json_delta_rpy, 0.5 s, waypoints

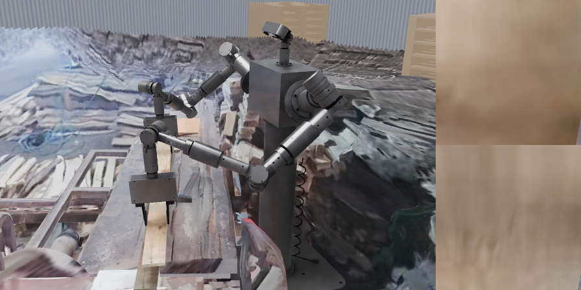R 399 -291 115, -6 -1 -100, 96 -28 -5, 66. L 572 317 105, -5 0 -100, -96 28 5, 66. Camera 854 1673 873, -32 -88 -34, -94 35 0

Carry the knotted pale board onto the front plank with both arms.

{"right": {"position": {"x": -182.2, "y": -21.4, "z": 1.8}, "rotation": {"roll": 0.3, "pitch": -2.7, "yaw": 0.1}, "grip": 0.64}, "left": {"position": {"x": -182.7, "y": -19.5, "z": 8.8}, "rotation": {"roll": -0.1, "pitch": -2.3, "yaw": 0.0}, "grip": 0.64}}
